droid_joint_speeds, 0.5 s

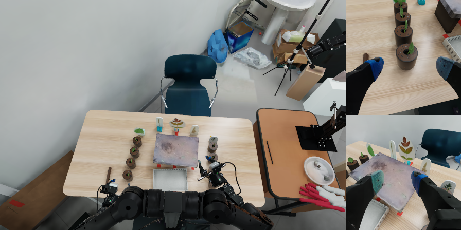R joints -33 62 -15 111 42 0 26, 263 -154 252, 85 51 -13, 52 -86 0, 40. L joints 56 -53 7 86 -42 -2 -42, 153 280 126, 89 -19 -41, -20 -98 0, 81. Camera -124 15 1309, 52 0 -85, 4 -100 2

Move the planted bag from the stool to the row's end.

[0.00, 0.00, 0.00, 0.00, 0.00, 0.00, 0.00, 0.56, 0.01, 0.00, -0.01, 0.00, 0.00, 0.00, 0.00, 0.11]
